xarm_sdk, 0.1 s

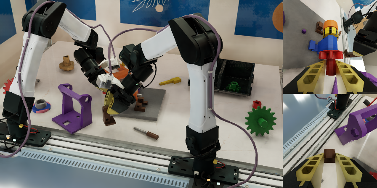R 120 30 88, -42 57 -71, 80 60 1, 24. L 257 85 70, -45 -73 -52, -72 -5 69, 20. Camera -816 -344 756, 82 23 -52, 27 -96 0
right.set_servo_cartesian([119.6, 29.6, 87.6, 179.5, -44.7, 127.1])
right.set_gripper_position(216)
left.set_servo_cartesian([256.7, 84.7, 69.6, 126.6, -30.3, -52.0])
left.set_gripper_position(181)

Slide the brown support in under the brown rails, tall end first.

right.set_servo_cartesian([119.2, 29.5, 90.0, 179.7, -45.0, 126.9])
right.set_gripper_position(0)
left.set_servo_cartesian([256.6, 84.6, 69.7, 126.6, -30.3, -52.0])
left.set_gripper_position(0)
